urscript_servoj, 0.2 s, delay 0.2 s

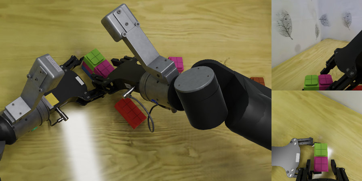R joints 41 20 -68 -96 76 48 -42, 451 79 59, 49 38 -78, 62 -79 0, 47. L joints 3 17 6 -79 -8 -7 -49, 460 102 30, 60 -77 -23, -79 -62 0, 63. Camera 152 199 713, 35 -24 -90, -8 -97 23
servoj([0.7148, 0.3542, -1.1838, -1.6732, 1.3182, 0.8356, -0.7280]) # right
rq_move(84) # right
servoj([0.0562, 0.3054, 0.1042, -1.3854, -0.1404, -0.1215, -0.8469]) # left
rq_move(27) # left

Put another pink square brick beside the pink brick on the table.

servoj([0.7145, 0.3601, -1.1831, -1.6779, 1.3176, 0.8294, -0.7195]) # right
rq_move(236) # right
rq_move(173) # left
